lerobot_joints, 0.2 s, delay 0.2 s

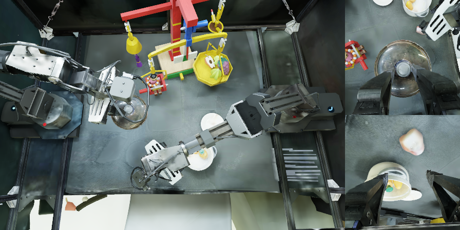R joints 23 52 -49 -2 104 -12, -190 -3 74, 15 -27 -95, 82 57 -3, 62. L joints -10 -21 22 0 60 -1, -59 131 261, -9 -47 -88, -98 18 1, 25. Camera -257 -3 828, 29 0 -96, -2 -100 0
{"right_j1.pos": 22.6, "right_j2.pos": 52.2, "right_j3.pos": -49.2, "right_j4.pos": -1.7, "right_j5.pos": 103.9, "right_j6.pos": -11.6, "right_grip.pos": 98, "left_j1.pos": -10.2, "left_j2.pos": -20.9, "left_j3.pos": 22.1, "left_j4.pos": 0.2, "left_j5.pos": 60.0, "left_j6.pos": -0.6, "left_grip.pos": 40}

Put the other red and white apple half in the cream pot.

{"right_j1.pos": 23.8, "right_j2.pos": 56.6, "right_j3.pos": -57.6, "right_j4.pos": -4.3, "right_j5.pos": 105.3, "right_j6.pos": -18.5, "right_grip.pos": 98, "left_j1.pos": -10.2, "left_j2.pos": -20.9, "left_j3.pos": 22.1, "left_j4.pos": 0.2, "left_j5.pos": 60.0, "left_j6.pos": -0.6, "left_grip.pos": 0}
